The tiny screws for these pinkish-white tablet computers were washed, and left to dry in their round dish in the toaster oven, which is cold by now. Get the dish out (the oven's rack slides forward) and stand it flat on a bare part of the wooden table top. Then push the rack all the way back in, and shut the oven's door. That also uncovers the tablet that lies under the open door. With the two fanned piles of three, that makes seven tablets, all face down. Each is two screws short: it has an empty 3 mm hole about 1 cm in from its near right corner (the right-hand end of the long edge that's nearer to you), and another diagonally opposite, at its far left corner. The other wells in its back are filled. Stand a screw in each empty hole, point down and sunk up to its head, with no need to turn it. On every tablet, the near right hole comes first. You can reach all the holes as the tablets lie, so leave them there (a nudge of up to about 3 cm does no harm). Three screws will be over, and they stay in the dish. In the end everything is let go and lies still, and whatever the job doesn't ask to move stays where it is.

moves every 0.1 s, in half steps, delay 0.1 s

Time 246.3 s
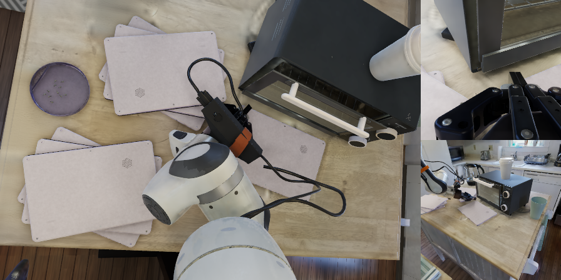C574 R570674286566544562569499427002e523543191

R498510507
R497508503
R497504500
hold
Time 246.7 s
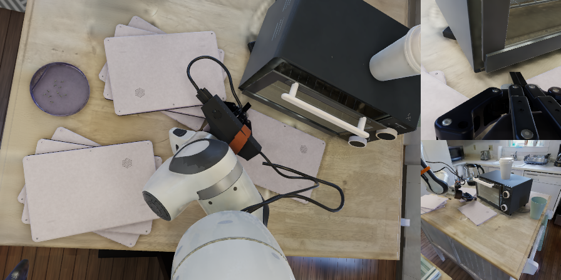C574 R570676287565544562569499427002e523545192

hold
hold
R500498497
hold
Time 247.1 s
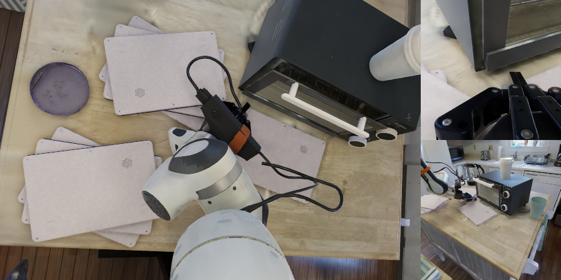C574 R570676287565544562569500427002e523545192

R500498497
R502500499
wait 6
R499500498
R499500498
R502502499
R502500499
hold
R502502499
hold
hold
hold
hold
R500502500
hold
R500502500
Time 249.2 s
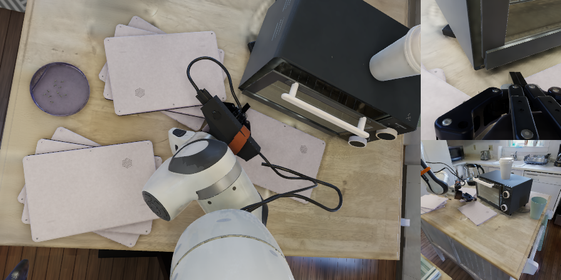C574 R570677287565544561568500427002e523545192

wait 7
R498502501
hold
hold
hold
R498502501501500502514
R498502501501500502512
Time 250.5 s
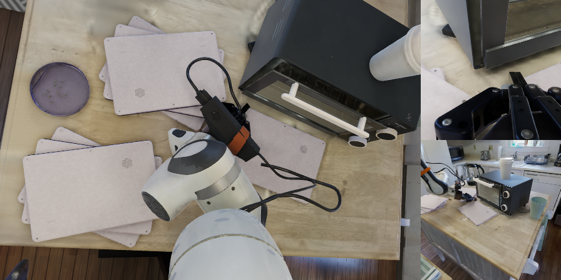C574 R570677287566544562569500427002e523545193

R498502501500500500510
R500500500
R501496502
R500492503
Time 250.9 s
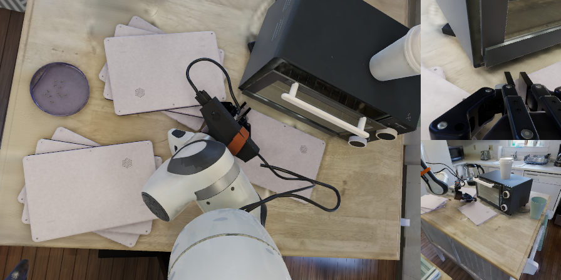C574 R569677287565544562568500427014e523545192

R495480497495500507500
R489468491489500512500
R479462481478500524500
R473458468468500533500
R471454457460502539500
R469452448458502544500
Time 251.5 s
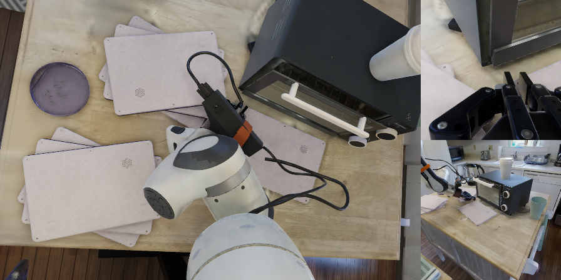C574 R566675287561554558569501427014e527541190

R475460456469500532500
R482472463481500521500
R487486469489498512500
R487498472491500508500
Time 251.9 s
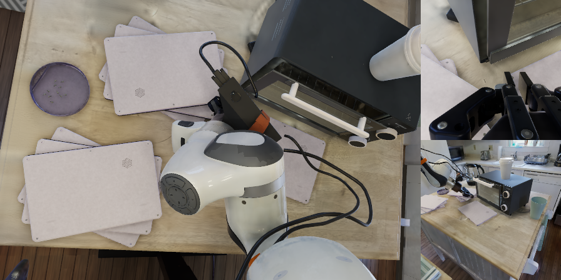C574 R564670284553568550568501427014e535534185

R489500478492500507500
R489498481492500507500
R491494487495498507500
R495492491
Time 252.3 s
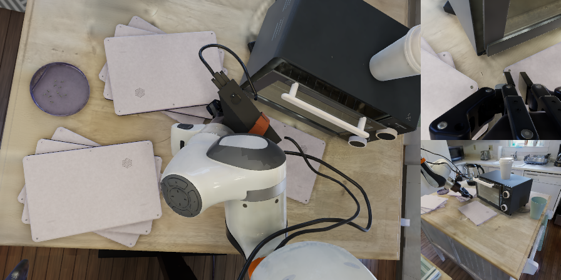C574 R563670282552571548568500427014e536533184

R500492494
R503496497
hold
hold
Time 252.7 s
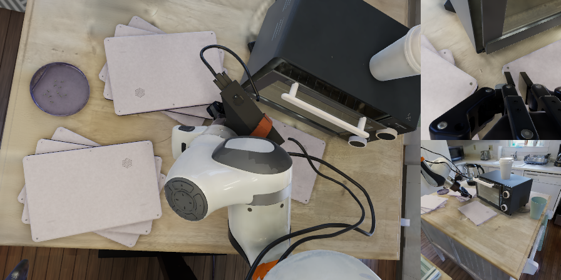C574 R563669281550572548568501427014e537532182

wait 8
R477496507498504504494
R452486509497506508494
R425484514493506514500
R406484520494506518500
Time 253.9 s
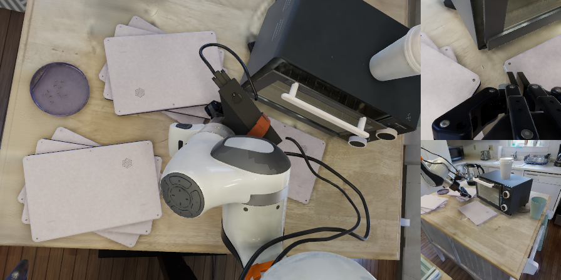C574 R561669280550574546567501426008e536532182

R402484521493506519500
R429486516495504515500
R431488515493506514500
R431488515492508515500
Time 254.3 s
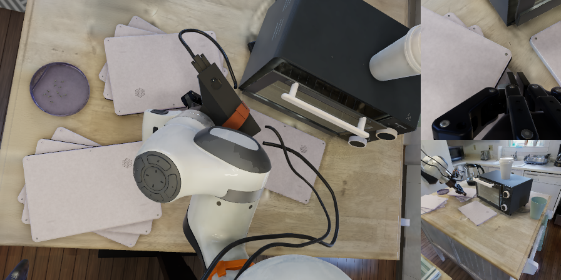C574 R547668283544580541564505423008e535532182

R419488516492510518500
R439488515493506511500
R438490514492508509500
R434494512489510512500
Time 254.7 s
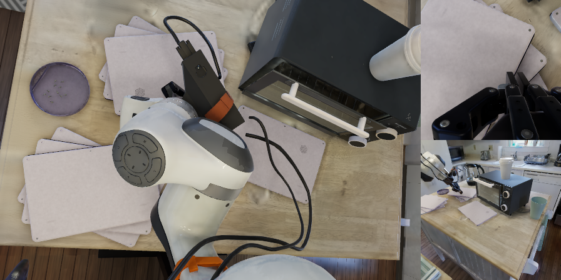C574 R534667285536586537560509420008e534532182

R421496515488510513500
R439498515489508509500
R438500516489508509500
R432504516488510510500
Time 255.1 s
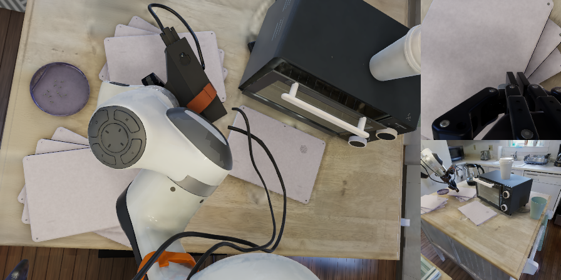C574 R523666286531589533556511418008e534532182

R418504518486512515500
R436502515488508510500
R432502516487508509500
R429504516485510510500
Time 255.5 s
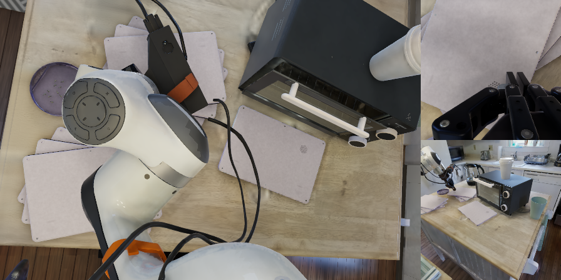C574 R511666288524593527551511415008e532535185

R415504518485512513500
R432504516487508509500
R431504517485508510500
R425504517484510511500
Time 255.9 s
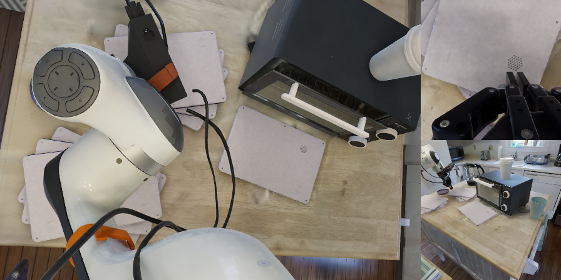C574 R500666290519596521546511412008e531537188

R413502519483512514500
R432502516485510510500
R426504516485510510500
R422504514484510511500
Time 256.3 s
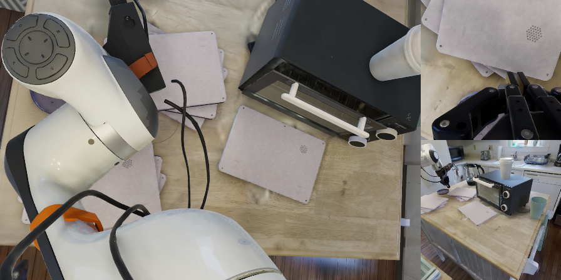C574 R490665292513598516541509409008e529541191

R415504515482510513500
R428502514484508511500
R436506515485508510500
R445508513487508509500
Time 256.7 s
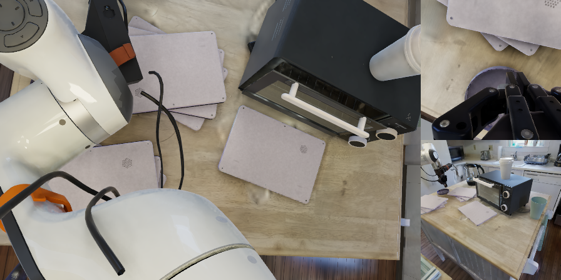C574 R478665293507599510536507407008e527546195

R451510510487508509500
R457508508487506506500
R464508507488506505500
R470506505488506505500
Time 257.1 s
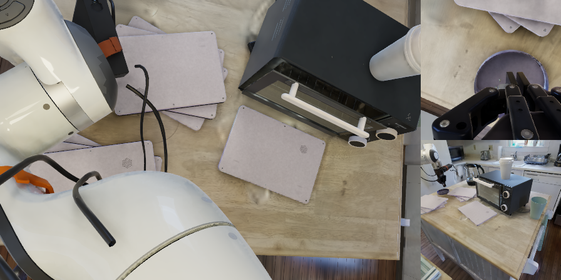C574 R471666295503600507534505406008e525550198

R473504502490506503500
R476502502490506503500
R476502500490506503500
R476502500490506503500
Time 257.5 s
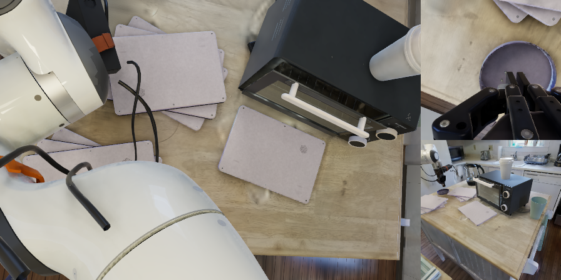C574 R468667296502600505533504406008e524553199

R483500499491506502500
R489500499491506502500
R493498498493504501500
R496498495493504501500
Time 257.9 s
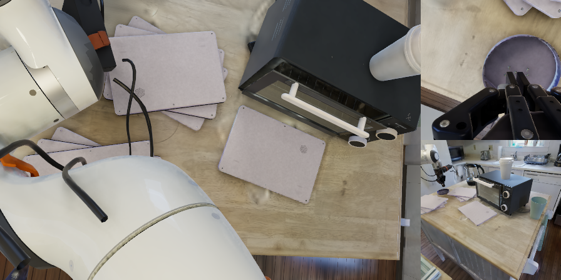C574 R465668296500600503532503405008e524554200

R496498493493504501500
R496498493493504501500
R496498495494504500500
hold
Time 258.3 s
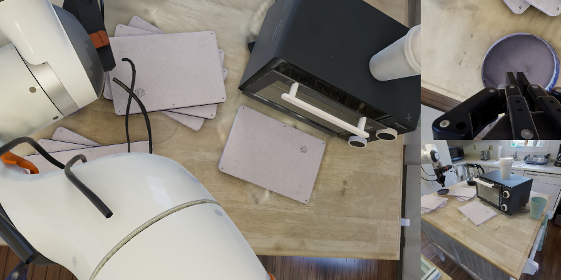C574 R465667296500600501531501405008e524555201

hold
hold
hold
hold
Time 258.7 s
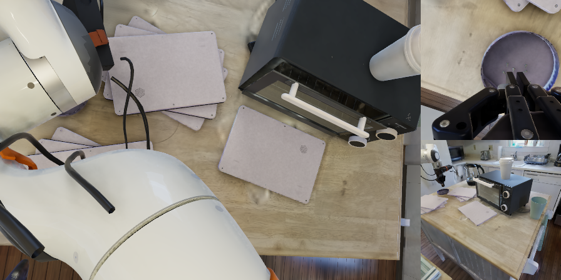C574 R465667296500600500530500405008e524556202

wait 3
R507522502
R513538502
R514552504503502500500
R514554507
R509546508
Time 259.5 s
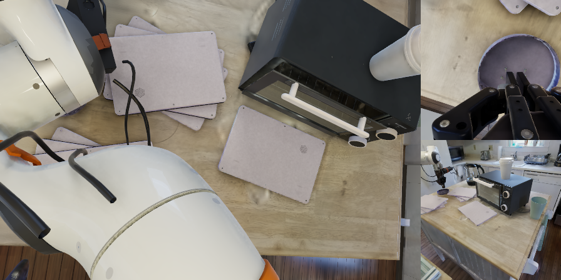C574 R466671295500600499529499404008e524557202

R507536508
R504528507506500500500
R504524507507498499500
R504520507507498499500
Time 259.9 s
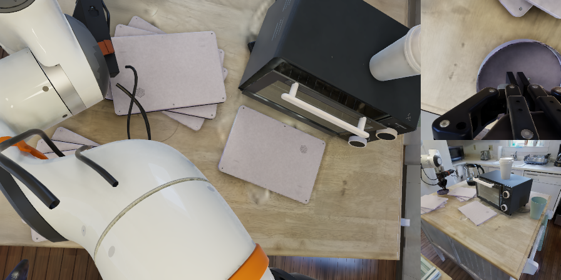C574 R466677295499600498528498404008e524560204

R502518509507498499500
R503514510507498499500
R503512510507498499500
R503510510507498499500
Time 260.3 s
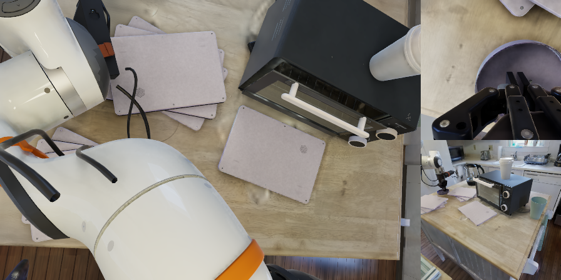C574 R466679295499600498528498404008e524561205

R503510510507498499500
R503508510507498499500
R503508510507498499500
R505508512507498499500
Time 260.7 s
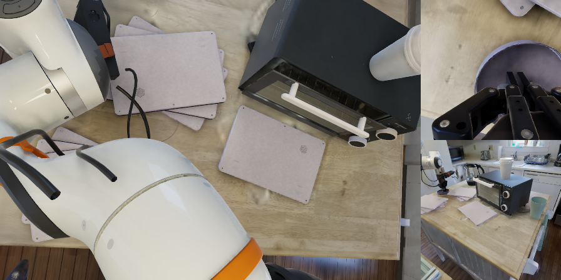C574 R466680295499600498528498404008e524561205

R503508513507498499500
R504508507507500499500
R504506505
R504504502
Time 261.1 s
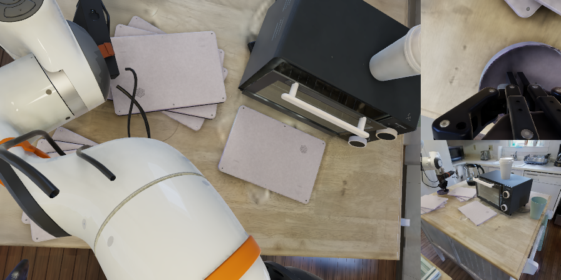C574 R466681296499600500529500404008e524562205

R504504499
R506504498
R505502496
R503500497
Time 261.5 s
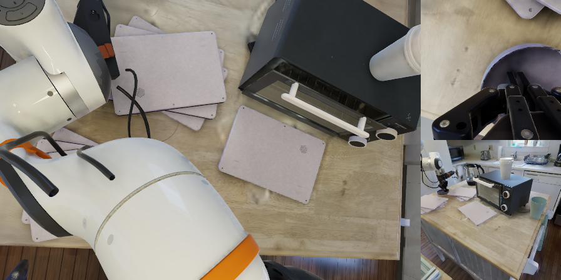C574 R466681297499600501529501404008e524562205

R503500497
R502500496
R503502495
R503502495
R502502496
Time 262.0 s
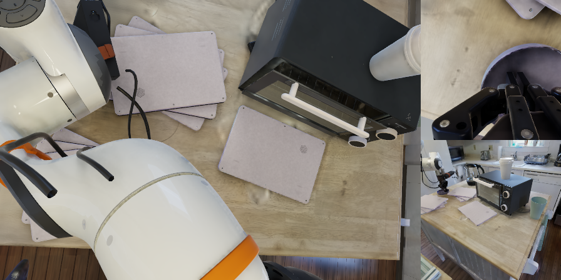C574 R466681297499600502529502404008e524562205

R502502496
R503502495
R502502496
R502502496
R502502496
R502502496
R503502497
R503502497
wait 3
R503502497497500500492
R502502499497500500492
R502502499499500498494
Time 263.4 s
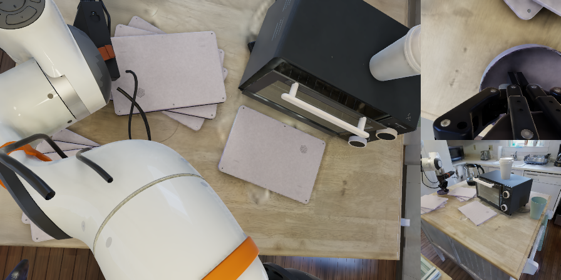C574 R467681296500600502529502404006e523561205

hold
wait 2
R500476500
R500452500
R505422509505496493498
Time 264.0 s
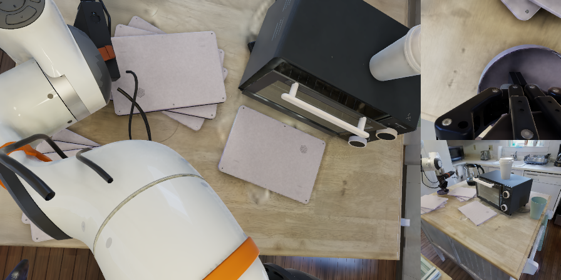C574 R467681296500600501529501404002e523561204

R507394520512494487498
R510402531522490476498
R513422536525488468498
R513450536528486462498
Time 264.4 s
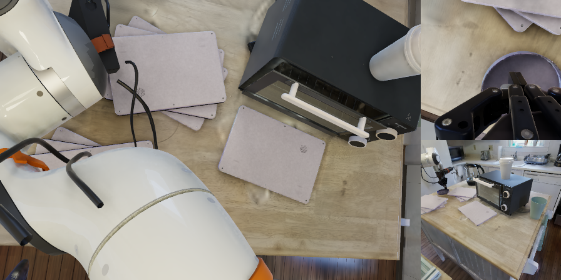C574 R470672298509599506532503405002e523557202

R513468539527486461498
R512474545527486461498
R510476549527486461498
R510476555527486461498
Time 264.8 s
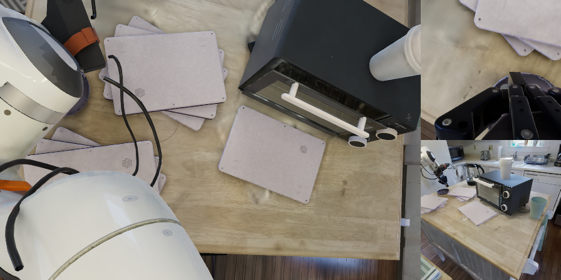C574 R474668301527595518540506408002e518556198

R506480556527486461498
R504480557526488459498
R504482557526488459498
R501482557525488458498
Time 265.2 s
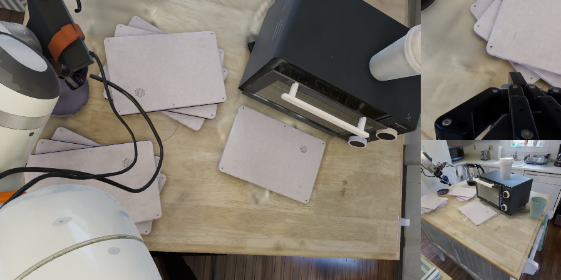C574 R479666306545583532548508412002e511559196

R500484558525488458498
R500484558525488458498
R498484557523490456498
R491488545516492470498
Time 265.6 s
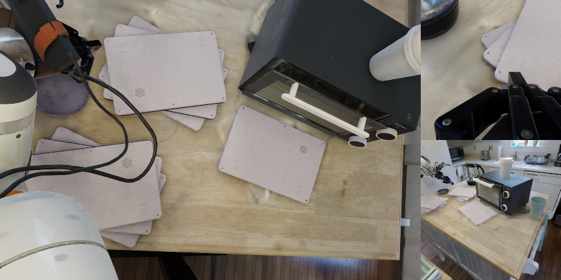C574 R484664313562564544555504417002e504566195

R488496542515494474498
R487500540515494477498
R490500538515494477498
R486504533513496481498
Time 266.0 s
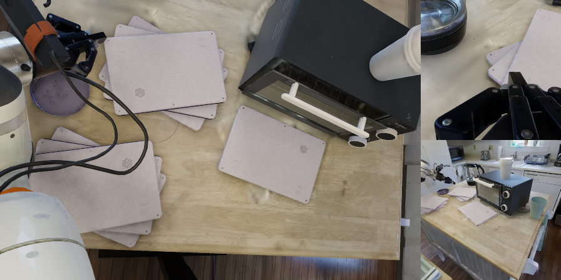C574 R486664316569552550558501418002e500573195

R482510526509496489498
R477512520507498496498
R477510517
R478508514
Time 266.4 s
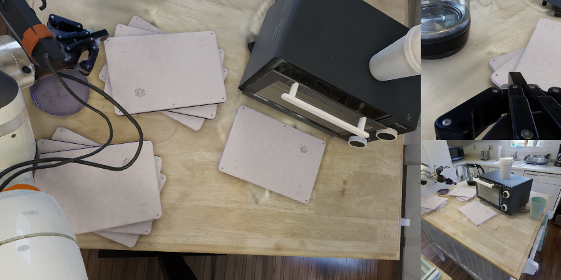C574 R487666318573544553559499419002e498579196

R479506513
R479504513
R481502511
R479500510
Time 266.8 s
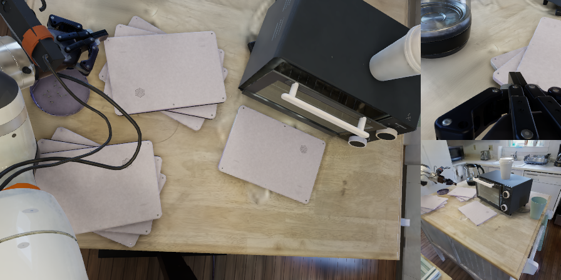C574 R487667319573543553559499419002e498581196

R479500510
R479500510
R482502507
R488504505
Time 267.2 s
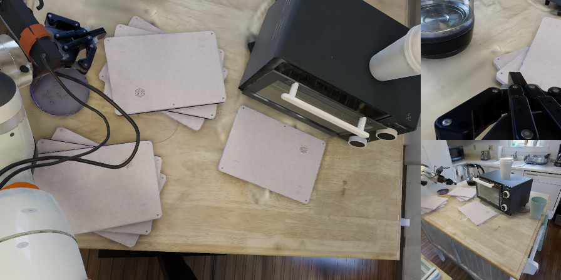C574 R486666320573543554559500420002e498582196

R493504501
R497504500
hold
hold
